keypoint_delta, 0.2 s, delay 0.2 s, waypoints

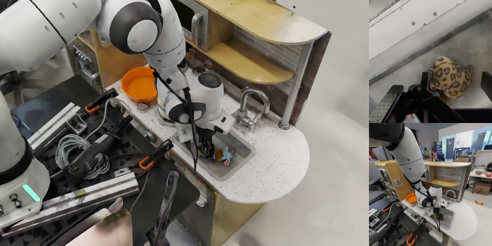R 67 1102 792, -2 100 2, -22 -2 98, 69. Camera 1136, 0 77 64, 100 0 0

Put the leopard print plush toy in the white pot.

R504516502493499538513502454
